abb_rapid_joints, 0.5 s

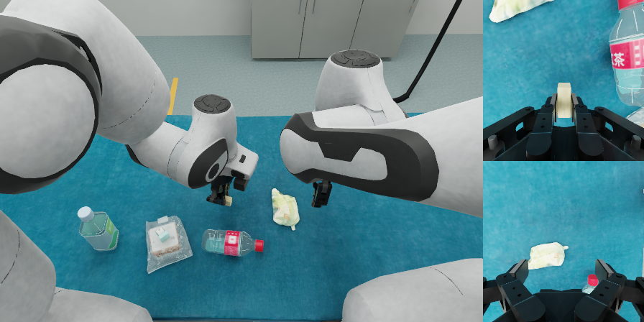R joints 7 -36 8 -168 6 132 66, 300 -173 193, 0 0 -100, -98 19 0, 85. L joints -11 4 -17 -153 5 158 35, 366 45 71, 1 0 -100, -92 39 -1, 16. Camera -86 9 772, 63 -2 -77, -5 -100 -1
T_ROB_R: MoveAbsJ [7.2,-36.3,7.9,-168.0,6.2,131.5,65.8], vmax, fine, tool0;
T_ROB_R: g_MoveTo 85.0;
T_ROB_L: MoveAbsJ [-11.1,4.4,-17.3,-153.4,4.8,158.4,35.4], vmax, fine, tool0;
T_ROB_L: g_MoveTo 16.3;

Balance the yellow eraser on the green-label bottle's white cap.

T_ROB_L: MoveAbsJ [-9.8,2.8,-18.6,-154.7,2.2,157.5,38.9], vmax, fine, tool0;
T_ROB_L: g_MoveTo 0.1;
